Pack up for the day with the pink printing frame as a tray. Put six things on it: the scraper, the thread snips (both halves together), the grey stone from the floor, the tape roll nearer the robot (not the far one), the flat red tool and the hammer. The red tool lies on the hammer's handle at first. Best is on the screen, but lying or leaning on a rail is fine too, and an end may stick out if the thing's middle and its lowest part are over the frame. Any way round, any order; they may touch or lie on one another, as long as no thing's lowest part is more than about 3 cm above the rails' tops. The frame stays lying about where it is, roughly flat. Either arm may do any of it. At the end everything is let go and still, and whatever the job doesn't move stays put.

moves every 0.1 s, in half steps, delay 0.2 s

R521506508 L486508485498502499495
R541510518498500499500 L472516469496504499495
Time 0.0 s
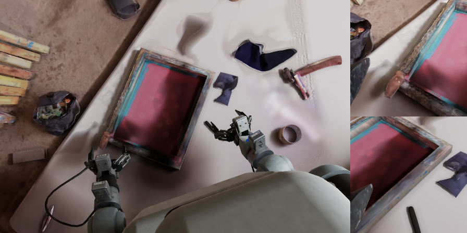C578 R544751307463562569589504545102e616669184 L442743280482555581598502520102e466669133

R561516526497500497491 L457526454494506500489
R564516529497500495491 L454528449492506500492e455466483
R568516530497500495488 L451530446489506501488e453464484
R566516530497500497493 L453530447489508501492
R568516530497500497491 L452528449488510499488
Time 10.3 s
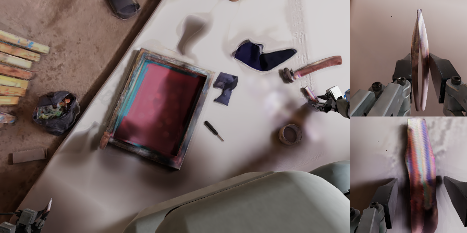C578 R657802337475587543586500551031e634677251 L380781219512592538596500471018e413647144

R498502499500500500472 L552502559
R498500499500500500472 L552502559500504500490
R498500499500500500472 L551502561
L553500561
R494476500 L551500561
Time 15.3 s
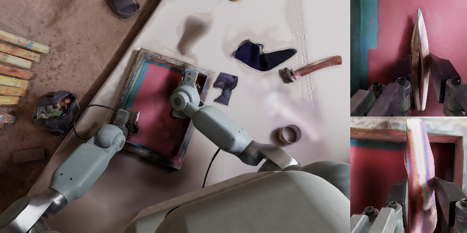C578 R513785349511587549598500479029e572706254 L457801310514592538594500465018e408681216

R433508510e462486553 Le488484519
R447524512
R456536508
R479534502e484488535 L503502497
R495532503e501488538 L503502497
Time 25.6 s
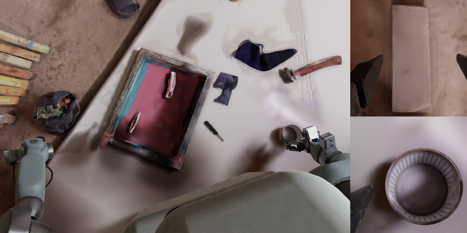C578 R624793296481584551594500535101e653640254 L336810274446584504485485598077e410684213

R499508504 L500518494
R499508504e500510485 L498512493
R499510504e499512483 L497510497
R502514501 L501514498
R502514501 L501512498
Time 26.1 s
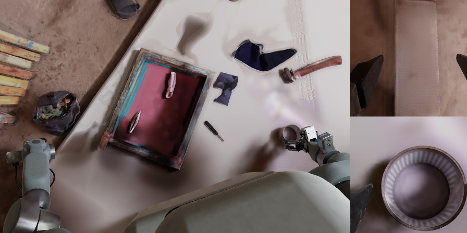C578 R624796297481584551594500535101e652643252 L336814273446584504484486598077e414686219

R499514502 L499512498
R499512504 L499512498
R499508504 L501512498
R501502504 L499512496
L499508498
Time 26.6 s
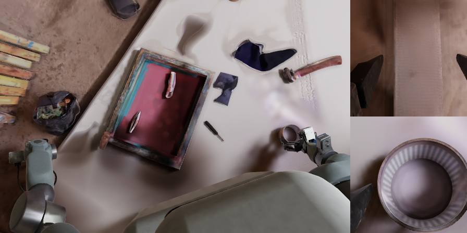C578 R624799296481584551594500535101e652646250 L336817273446584504484486598077e417687223

L499502498
hold
hold
hold
hold
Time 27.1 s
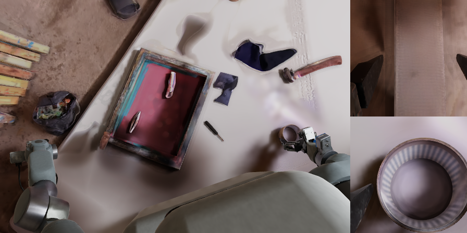C578 R624799296481584551594500535101e652646250 L336818273446584504484486598077e418687226

hold
hold
R500500500500498500460 L499500498498500499460
R500500500500498500460 L499500498498500499460
R500500500500500500460 L500500500500500500460
R499502498500500500460 L504502501500502500460
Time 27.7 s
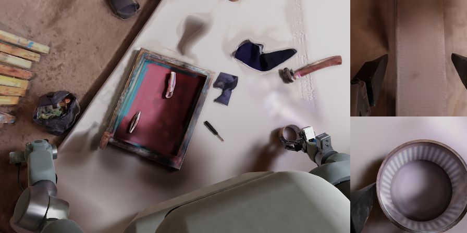C578 R624799297481584551594500535081e652646250 L335818273446584503485486598051e418687226

R499500498500500500460 L504502501500500500460
R498500499500500500460 L502502501500500500460
R489478503 L508478500
R479456508 L515454500
R465438513 L515422506
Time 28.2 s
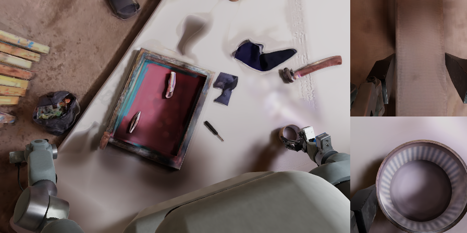C578 R624797297481584551594499535082e652644252 L337817272446584502484487598051e416686222

R454430514 L525408516
R447446516 L527412520
R445468517 L526420518
R454480516499498502490 L519436512
R449482525 L521436508e483478458
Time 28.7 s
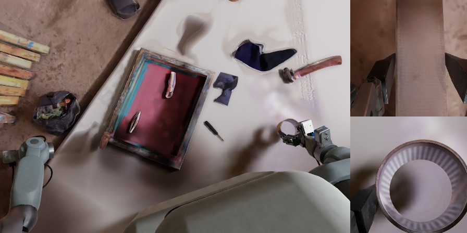C578 R615785301482584551594499535082e653634257 L341798272446584502484487598051e405679203

R444486529502496501490 L529434506e485478458
R453490524 L521452508
R452494523 L534468512502512501490
R444498527 L551472504502520501490
R425494534501496502490 L566480503502524501490
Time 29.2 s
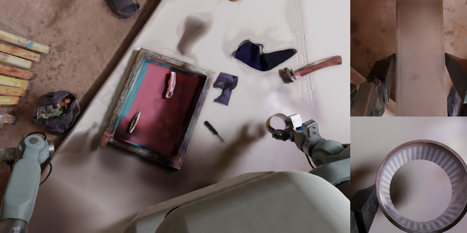C578 R605782305481584550593499537082e653636257 L348786273446584504487487598051e401673195

R429494537 L571488506502524501490
R429496536501496502490 L573494507500526500490
R427496537 L571494508500530500490
R431496536502496501490 L570494510502534501490e501488469
R429494537 L572496511502536501490e500490471
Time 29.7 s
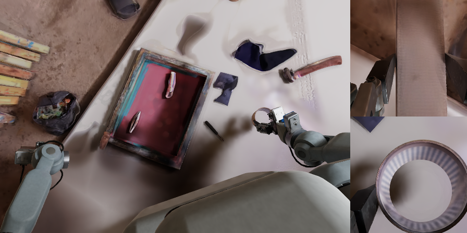C578 R588782313479584549592500540082e651645256 L365784274449584516509487599051e399668187

R431494538501496502490e484550485 L572498511501536498490
R429494537e481552486 L569496512500536500490
R433494537502496501490 L569494514502538501490
R432496534 L573496515500538500490
R431496536501496502490 L568496516500538500490
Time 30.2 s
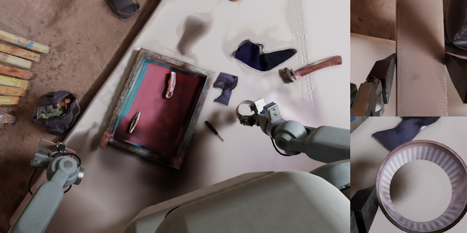C578 R571782321477584549590499544082e647657254 L383784277457584532541486590051e398665183

R432498534501494502490 L569496520502538501490
R436498535 L567496520502538501490e500496492
R434498535500496500490 L569498520501538498490e502500492
R434498535 L569496522501536498490
R435496537502496501490 L567494526502536501490
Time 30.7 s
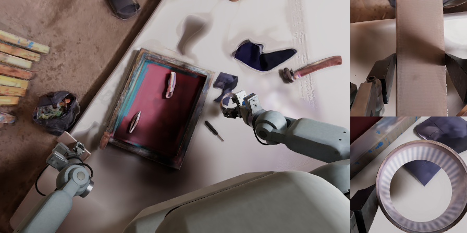C578 R554782328474584547588500547082e640669256 L401784280470585544569487571051e397663182

R434498533 L569494528502538501490
R434498533502496501490 L566494530502538499490
R434498535 L566494532502538499490
R436500535500496500490 L564494529502538501490
R436500535 L566492532502536501490
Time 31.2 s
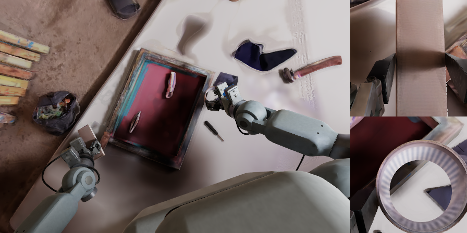C578 R537782336473584547587500550082e629679260 L418784286487585552589487544051e397664183

R436498535 L568492532502536499490
R436498533502498501490 L568492532502536499490
R436500533e453516547 L564494529502536501490e506518514
R436500533e451512552 L566494532502534501490e510520515
R434498535 L566494532502532499490
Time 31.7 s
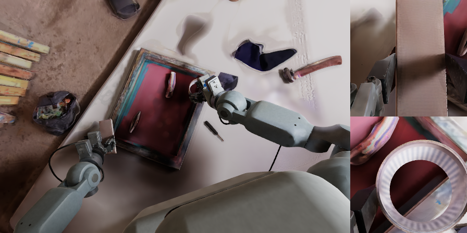C578 R521782343472584546586501552082e617687267 L435784291505585553598487512051e397666188

R434500533 L565494534502532499490
R437502532 L564494531502530499490
R438500534e445504546 L566492532502528499490
R438500534e445498553 L566494530500526500490
R437498538 L568494532502524501490
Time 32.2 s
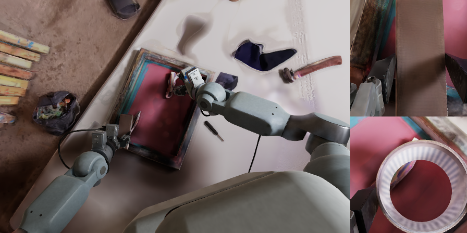C578 R504782350471584546586501552082e603691276 L452784297520584550598486484051e399671194

R436498535 L567492534502522499490
R436500533 L566498530502518499490
R438502534e438490542 L566502532502514499490
R439506532e435486546 L557522525501508498490
R441506537 L548538522
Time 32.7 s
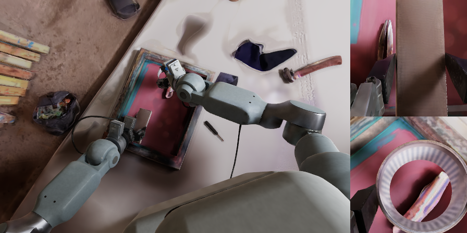C578 R487782358471584546585501552082e587692285 L469785303528584546593486467051e403677203

R450526529 L521544512
R462538522 L506536508
R483536514e459488519 L494524505
R497532510e476488518 L501514504
R502530509 L505506506
